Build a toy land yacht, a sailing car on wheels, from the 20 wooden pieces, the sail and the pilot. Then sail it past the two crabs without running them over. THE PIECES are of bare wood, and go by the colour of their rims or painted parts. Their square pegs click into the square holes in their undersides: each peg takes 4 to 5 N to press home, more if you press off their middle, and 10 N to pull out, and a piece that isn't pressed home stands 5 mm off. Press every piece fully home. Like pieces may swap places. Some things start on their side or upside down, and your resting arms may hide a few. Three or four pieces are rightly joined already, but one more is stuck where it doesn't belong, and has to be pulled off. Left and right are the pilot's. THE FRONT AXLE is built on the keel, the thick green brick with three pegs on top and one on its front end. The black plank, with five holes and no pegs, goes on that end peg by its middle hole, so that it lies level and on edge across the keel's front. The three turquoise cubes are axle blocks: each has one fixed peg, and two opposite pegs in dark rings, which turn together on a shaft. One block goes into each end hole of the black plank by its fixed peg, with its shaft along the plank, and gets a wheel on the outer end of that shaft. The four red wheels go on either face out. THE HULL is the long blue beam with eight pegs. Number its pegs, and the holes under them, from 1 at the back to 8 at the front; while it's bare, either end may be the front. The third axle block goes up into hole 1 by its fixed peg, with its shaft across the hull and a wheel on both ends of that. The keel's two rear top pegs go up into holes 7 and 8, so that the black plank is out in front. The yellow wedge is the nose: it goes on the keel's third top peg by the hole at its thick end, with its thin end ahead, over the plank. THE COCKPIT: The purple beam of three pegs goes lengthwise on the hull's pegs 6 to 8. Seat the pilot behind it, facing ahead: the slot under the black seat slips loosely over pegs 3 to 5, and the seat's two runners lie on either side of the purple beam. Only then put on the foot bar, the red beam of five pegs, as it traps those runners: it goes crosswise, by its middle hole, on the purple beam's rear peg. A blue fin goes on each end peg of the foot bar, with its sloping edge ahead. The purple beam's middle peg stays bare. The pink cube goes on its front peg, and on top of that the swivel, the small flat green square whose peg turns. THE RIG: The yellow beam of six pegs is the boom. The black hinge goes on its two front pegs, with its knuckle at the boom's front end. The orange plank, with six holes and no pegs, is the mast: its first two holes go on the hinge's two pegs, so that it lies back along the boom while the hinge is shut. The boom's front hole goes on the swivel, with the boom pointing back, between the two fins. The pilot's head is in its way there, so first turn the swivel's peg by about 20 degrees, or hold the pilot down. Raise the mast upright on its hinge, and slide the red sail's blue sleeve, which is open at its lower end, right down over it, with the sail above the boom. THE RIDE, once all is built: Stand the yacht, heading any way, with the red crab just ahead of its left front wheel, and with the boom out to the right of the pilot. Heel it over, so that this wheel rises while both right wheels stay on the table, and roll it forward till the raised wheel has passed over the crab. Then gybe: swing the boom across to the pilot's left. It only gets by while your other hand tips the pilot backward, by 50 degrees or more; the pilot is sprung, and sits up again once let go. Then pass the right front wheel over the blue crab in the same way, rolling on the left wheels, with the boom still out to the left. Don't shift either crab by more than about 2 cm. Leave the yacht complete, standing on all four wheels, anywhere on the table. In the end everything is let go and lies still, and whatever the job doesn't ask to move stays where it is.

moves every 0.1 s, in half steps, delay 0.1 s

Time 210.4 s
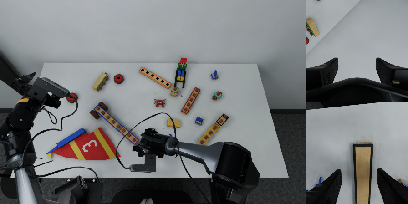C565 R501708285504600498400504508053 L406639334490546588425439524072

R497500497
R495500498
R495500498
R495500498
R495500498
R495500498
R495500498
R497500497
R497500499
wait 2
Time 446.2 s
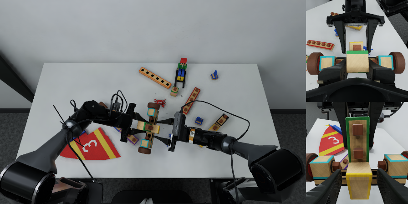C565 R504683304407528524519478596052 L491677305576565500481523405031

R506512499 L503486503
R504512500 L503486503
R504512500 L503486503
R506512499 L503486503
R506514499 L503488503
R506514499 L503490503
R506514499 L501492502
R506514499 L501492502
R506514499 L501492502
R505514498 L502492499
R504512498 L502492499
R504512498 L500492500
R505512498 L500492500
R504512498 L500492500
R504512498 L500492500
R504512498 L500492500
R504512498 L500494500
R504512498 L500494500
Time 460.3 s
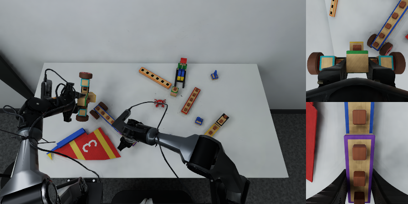C565 R473712303483598512566502575031 L429670331526577558487562423031

R503418468506480508490 L506392517546498510490
R505420454508474514490 L511390515543498507490
R502434446510470517490 L515396513537500505490
R504444450515464519490 L513424509528500503490
R502444455519460522490 L510450507518500501490
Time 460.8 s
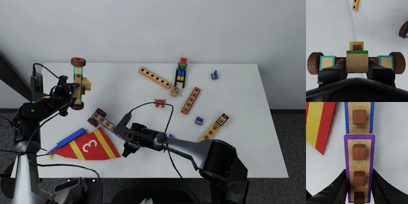C565 R478704294483598510555501584031 L429654334520562576484578440031

R498444468524456524490 L509470505511502499490
R495442478527456525490 L508476503509502500490
R490446492529460524490 L515446504518502501490
R486450498526466523490 L521418503526502499490
R483452501525470521490 L526392504535502499490
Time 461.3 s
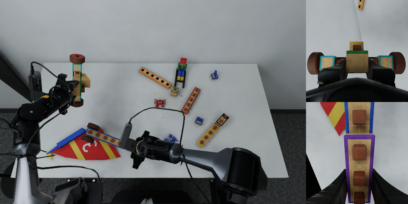C565 R483699286472595515530494595031 L430651334520558579483581444031

R481456502518478520490 L521410503530502497490
R480454505518480520490 L528412498527504496490
R480452505521478521490 L535408495526506495490
R480450505523474520490 L542396492531508495490
R479454503520480520490 L534414493523506494490
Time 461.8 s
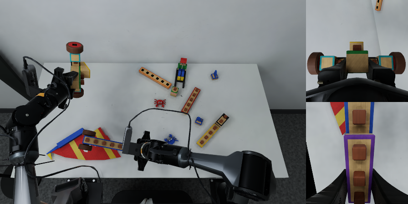C565 R485696286465592519516486598031 L434637334523545586482589458031

R477452504520480520490 L544422491520512491490
R480450505521478521490 L558424487518516487490
R480446505523474522490 L573418482518522485490
R480438505528470522490 L589440477510530482490
R479432507532468523490 L597464476500536480490
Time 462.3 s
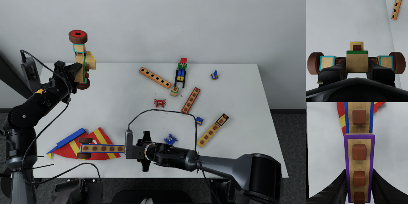C565 R486693285458588523503476597031 L442625334532535588485594469031

R479438507525474521490 L579480480495530485490
R485430511527474521490 L573508482487530486490
R493422514529474520490 L570530485482530489490
R495426513527478521490 L560532488483526488490
R514426520517492514490 L559544484480526489490
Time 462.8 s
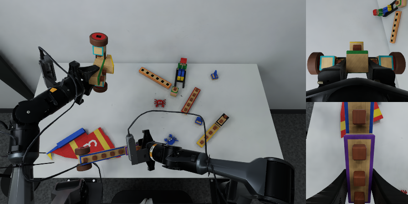C565 R487687286449582527486461591031 L456626331551537578486593465031

R532426523508506507490 L557556481478526490490
R541428523502512505490 L554556480477526493490
R542432516499512507490 L555560475475526494490
R535434508498510514490 L553564471475526494490
R528436505499508516490 L552564470475526494490
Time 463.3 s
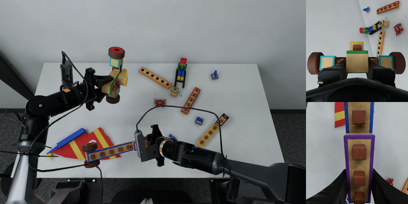C565 R496679289451582531486458589031 L464638329563546563484587453031

R519438507507502521490 L550566464475526494490
R510440508516494526490 L548566461475526494490
R505440511522490529490 L546568457473526495490
R497432512526490537490 L547566450473524495490
R492424512526492543490 L549562444473524495490
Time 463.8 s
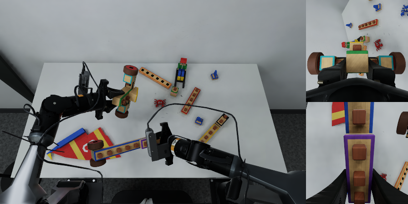C565 R502673290445576534488452587031 L471653323571555544477577441031

R490428511523494540490 L546548451478520495490
R488424512522496547490 L553528452484516494490
R489420514522498554490 L559510451490512493490
R486416517520502559490 L546500466493508494490
R483414521517506562490 L527492481498502495490
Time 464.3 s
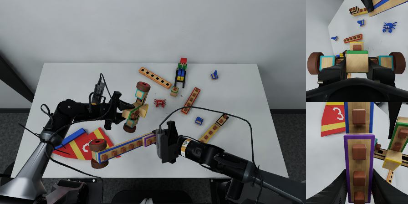C565 R503667292429558540496440580031 L479662314575560529470569435031

R483416525516508563490 L514486492
R482418528514510564490 L509486491
R480422533517508561490 L509488491
R479430536519506555490 L508488490
R476446533520502544490 L508488490
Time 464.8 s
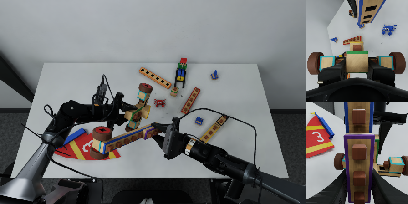C565 R500660296417529548520437575031 L480663314575560529470569434031

R474456525520498535490 L509486491
R479460516519498527490 L509486491
R483462510514498522490 L509486491
R484464509513498518490 L509486491
R483466510512496517490 L509486491
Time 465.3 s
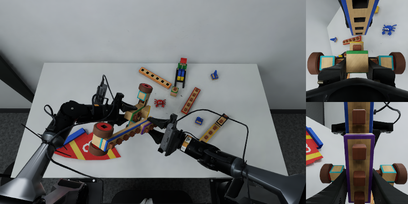C565 R496659300414515549528433569031 L480663314575560529470569434031

R483468510511496515490 L509486491
R480466509511496515490 L507488492
R484462507509498516490 L506492495
R488456508509500516490 L505494496
R494456505507500516490 L505496496
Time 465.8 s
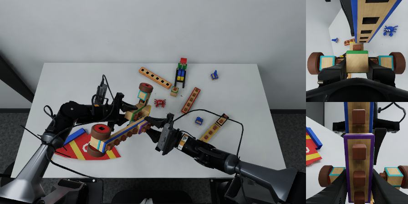C565 R494661302413513548527431567031 L481662314576559529471570434031

R493456503507500515490 L505496496
R495456504505500515490 L503496497
R495458504505500515490 L503496497
R495458504505500515490 L502496495
R495458504505500515490 L503496497
R495458504505500515490 L503496497
R495458504505500515490 L503496497
R495458504505500515490 L503498497
R495464504504500514490 L503498497
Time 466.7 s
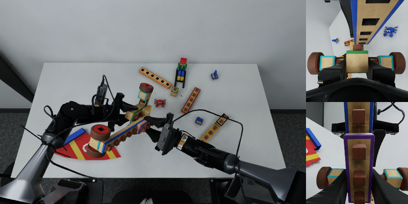C565 R493660302413511548528430566031 L481661313576558529472570434031

R496474502502500510490 L501498497
R500486500
R500492500
R500494500
R500494500
R500494500
R500494500
R500494500
R500494500
R500494500
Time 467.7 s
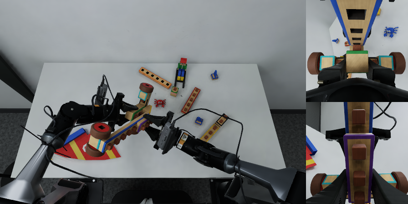C565 R493657302412506548531431565031 L481661313576558529472570434031

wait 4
L500492491497504499490
L501484484497508499490
L502484486497506499490
L500490496
L498496501
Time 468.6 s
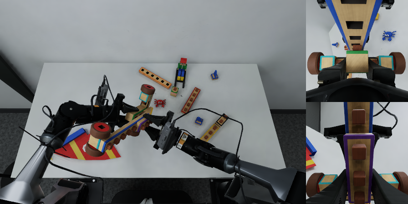C565 R493656302412506548531431565031 L482659311578557526470570435031

hold
hold
hold
hold
hold
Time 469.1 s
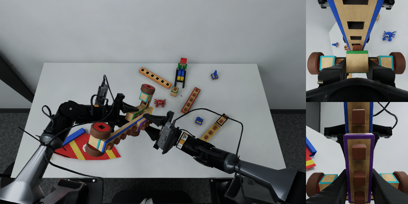C565 R493656302412506548531431565031 L482659311578557526470569434031

hold
hold
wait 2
L495500502
L491502504
L491498504
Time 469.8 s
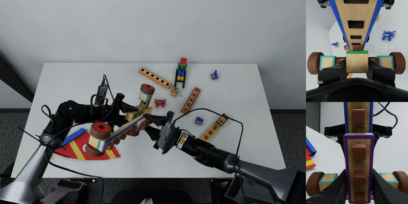C565 R493656302412505548531431565031 L482659311577558526470569434031

L495496502503502503490
L499496503
L499500503
hold
hold
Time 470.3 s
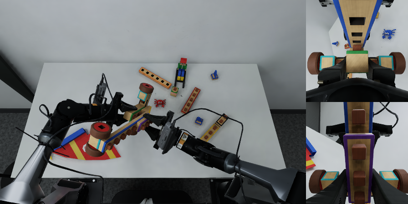C565 R493656302412505548531431565031 L481658312577558526469570435031

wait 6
L504500498
L507500497
L505500498
L505500498
hold
hold
hold
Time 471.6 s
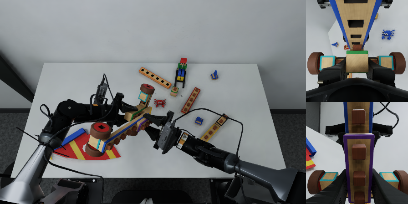C565 R493656302412505548531431565031 L481658311577559525468570435031

hold
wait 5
L499500503
L501498502501500497490
hold
hold
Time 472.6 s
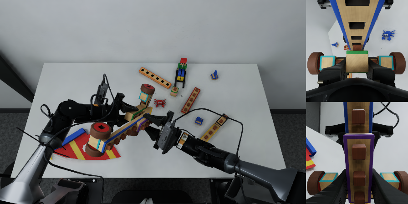C565 R493656302412505548531431565031 L482658311577558525469569435031

hold
hold
hold
hold
hold
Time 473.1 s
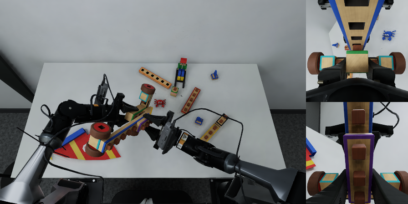C565 R493656302412505548531431565031 L482658311577558525469570436031

hold
L500500500500498500490
L498500501
L500500500
hold
L502498499
L502500499
L504500498
L505500496
L505500496
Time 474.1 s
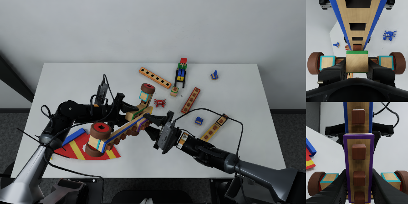C565 R493656302412505548531431565031 L482658311578557526470570436031

L504500494
L504500494
L504500494
L504500494
L504502494
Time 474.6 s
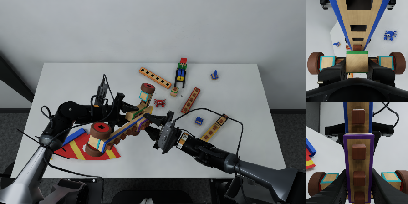C565 R493656302412505548531431565031 L482658311577557527471570435031

L504502494
L504500494
L504500494
L502500495
L502502495
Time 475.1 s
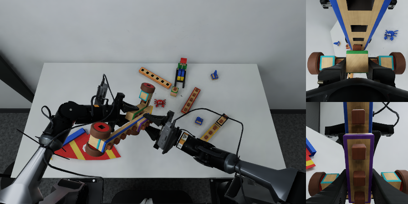C565 R493656302412505548531431565031 L482658311577557528471571435031

L502502495
L502500495
L502502495
L502502495
L502502495
L502500495
L502500495
L502502495
L502500495
L502500495
L502502495
L502502495
L502500495
L502500495
L502502495
L502500495
L502500495500504500490
L502500495501506502490
L504502494
L503502492
L503504492
L501504493
L501504493
L502504490
L500504491
L501504493
L505504491
L506502489
L506502489
L506504489
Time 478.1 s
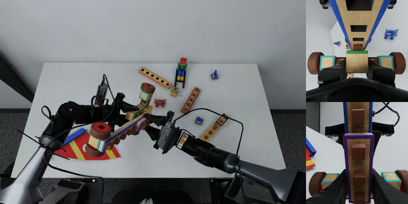C565 R493656302412505548531431565031 L482658312577557528471571436031

L506504489
L506504489497506499490
L506502489497506499490
L506502489497506499490
L506502489497506499490
L506502489497506499490
L506502489497506499490
L506502489
L506502489
L503504492498504501490
L500504496498502501490
L497506499
L496508500499500503490
L494508501
L492508506499496503490
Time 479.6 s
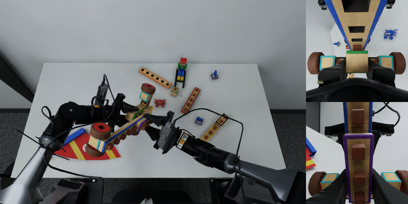C565 R493656302412505548531431565031 L482658311577558528469571437031

L491506509
L491506509
L491506509
L491506509
L491506509
L491506509
L493506508
L494504507
L494504507
L494504507
L494504507
L494504507
L494504507
L494504505
L495504504
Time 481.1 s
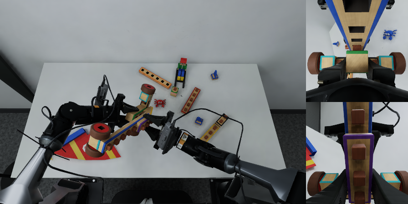C565 R493656302412506548531431565031 L482658311576558528469570436031

hold
hold
hold
L501498502
L501498502
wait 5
L501496502
L503494503
L505494502501502497490
L505492502
L503492503
L505492502
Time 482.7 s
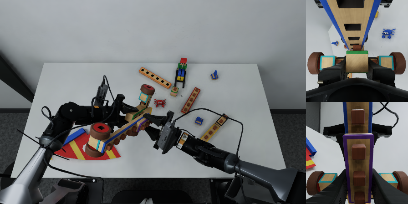C565 R493656302412505548531431565031 L482659311576559528469570436031

L505492502
L503492503
L503492503
L503492503
L505492502
L505492502
L505492502
L503492503
L503492503
L503494503
L503494501
L503494501
L504494500
L504494500
L503494501
L503496501
L503496501
L503494501
L503496501
L503496501
L503496501
L503496501
L503496501
L503496501
L503496501
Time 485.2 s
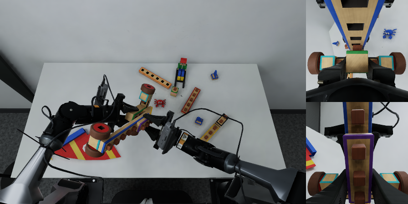C565 R493656302412505548531431565031 L482659311576558528469571436031

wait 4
L501498497
hold
L503498497
L504496494501500497490
L504496494
L504496494
L502498495
L501500493
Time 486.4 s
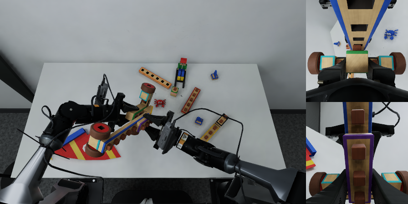C565 R493656302412505548531431565031 L482658312577557528470571436031

L501500493
L501498493
L501500493
L501500493
L501498493
L501498493
L501500493
L501500493
L501500493
L501500493
L501500493
L501498493
L502498495
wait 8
L501502497
L500504496
L500504496
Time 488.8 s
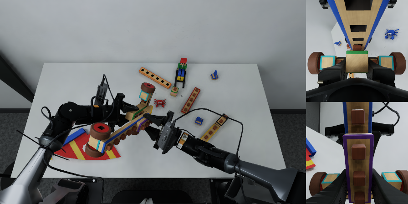C565 R493656302412505548531431565031 L482658312577557529471572437031

L500504496498502501490
L500504496
L498504496
L498506496
L498508496499502503490
L498508495
L498508495
L498508495
L498508496
L498508496
L498508496
L498508496
L498508496
L498508496
L498506496
L498506496
L499504498
L499504498
L499504498
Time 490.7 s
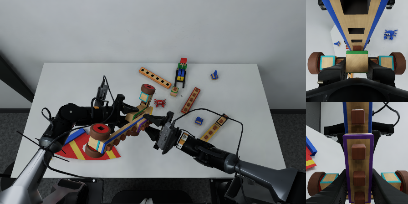C565 R493656302412506547531431565031 L482658311577557529470572437031

L499504498
L499504498
L499504498
L499504498
L499504498
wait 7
R498498501 L508500490497504497490
R495496502 L518498481495506494490
R493494503 L522496472492510493490
R494490505 L527492468491510491490
R492486506 L533490461491512491490
R490486507502500504490 L538488452491516489490
R488480508 L541484446488518488490
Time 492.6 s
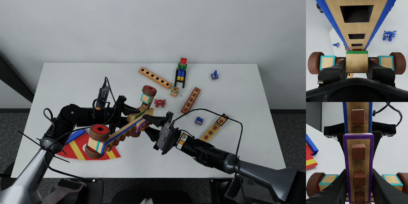C565 R492657302412507547530431566031 L483659310577557528470571437031

R486476508504500505490 L542480439487522486490
R484476509503500507490 L544478434486528484490
R482476508504500505490 L546476426488536483490
R483476506504498505490 L545478425488534483490
R483478506504498505490 L545480425485530482490
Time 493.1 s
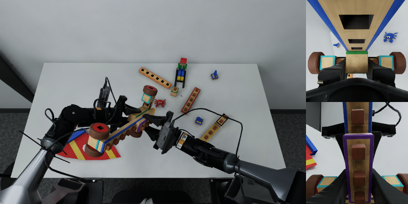C565 R492657302412507548530431566031 L484659310578557528471571436031

R483478506502498505490 L544480423484528485490
R483478506502498505490 L544482423485524487490
R483478506502498505490 L544480423487526491490
R483476506502498505490 L543480425488528492490
R483478506502498505490 L545480425486530489490
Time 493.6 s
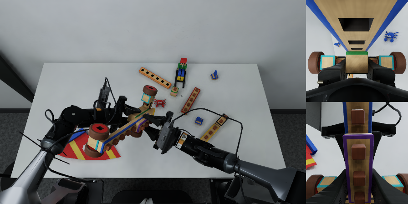C565 R492657302412507548530431566031 L484659310577557529472571436031

R483476506502498505490 L545480425484532485490
R488480503504498505490 L534482440490526487490
R490484502 L528486454491522491490
R492486502502500504490 L523488463494518492490
R494488501 L519490469495516494490
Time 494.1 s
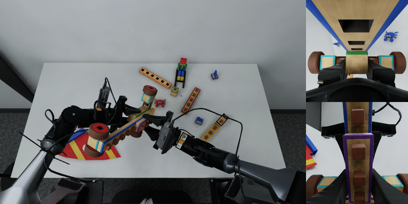C565 R492657302412507548530431566031 L484659310577557529472571436031

R496490500 L516492473496514495490
R497490499 L514492478496512495490
R497492499 L510494484497510497490
R499492498 L508494488498508496490
R499494498 L505494491499506498490
R501496497 L501496497500504500490
R501496497 L501496497
R501496497 L501496497
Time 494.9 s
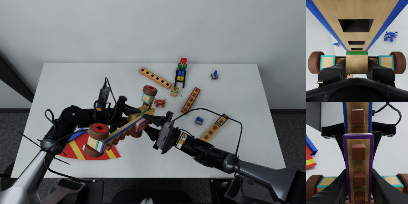C565 R492657302412507548530431566031 L484659310577557529472571436031

R501494497 L501496497
R501494497 L501496497
R502496499 L502496499
R502496499 L502496499
R502496499 L502496499
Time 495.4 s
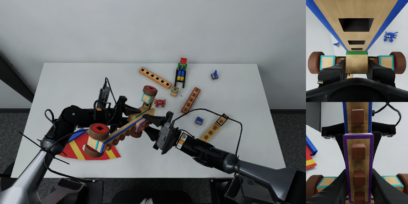C565 R492657302412506548531431566031 L484659309577557529471571436031

R500496500 L500496500
R500496500
R500496500
R500496500
R500496500
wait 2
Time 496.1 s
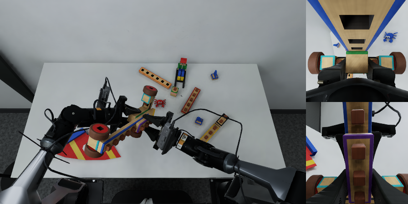C565 R492656302412506548531431565031 L484659309577557528471571436031

hold
hold
R500490500 L500500500500500500522
R500482500502500504490 L499500503500498500522
R500478500502500505490 L498500505500496500515
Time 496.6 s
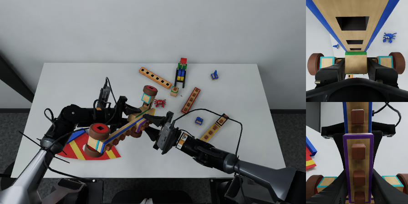C565 R492656302412506548531431565031 L484659308578557526469571437044

R498472496505498506490 L496500515500490500500
R497466497508498507490 L495500518500488500500
R496462495508498507490 L495500518500488500500
R495462494508498507490 L495498518499488498500
R495464494508498507490 L495498518499488498500
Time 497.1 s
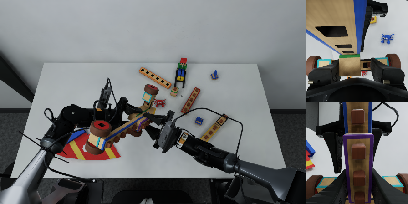C565 R493656303413505549533432566031 L484659308578557525467571438051

R495466494508498507490 L495500518499488498500
R495466494510498507490 L495500518499488498500
R495466494510498507490 L495500518499488498500
R495466494510496507490 L495500518499488498500
R495466494510496507490 L495500518499488498500
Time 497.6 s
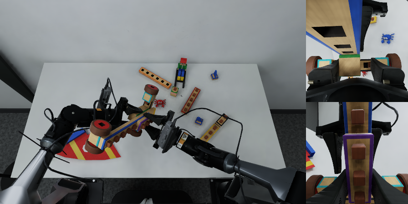C565 R493656303413505549533433566031 L484659308578557525467572438052

R495466494510498507490 L495500518499488498500
R496466495510498507490 L495500518497488499500
R495466494510496507490 L495500518497488499500
R496466495510496507490 L495500518497486499500
R495466494510498507490 L495500518497486499500
R498466495510498507490 L495500518497486499500
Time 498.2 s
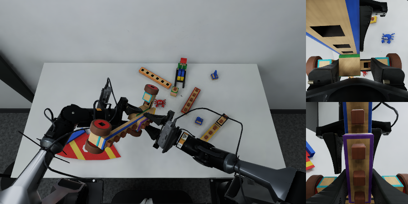C565 R493656303413504549534433566031 L484659308578557525467572439052

R495466494509498505490 L495500518497488499500
R495466494509496505490 L495500518497488499500
R495468494509496505490 L495500513499490498500
R497468493509496505490 L495502513499490498500
R498468495509498505490 L495502513499490498500
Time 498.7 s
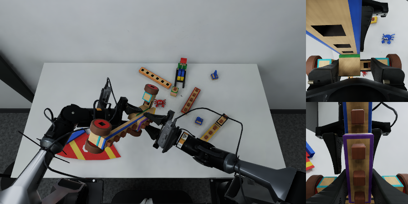C565 R493655303413504549534433566031 L485658308578557525468571438052

R498468495509498505490 L495502513499490498500
R495468494509498505490 L495502513500490500500
R495470494509498505490 L495502513500490500500
R495468494509496505490 L495502513499490498500
R495468494509496505490 L495502513499490498500
R495470494509496505490 L495502513500490500500
R497470493509498505490 L495502513500490500500
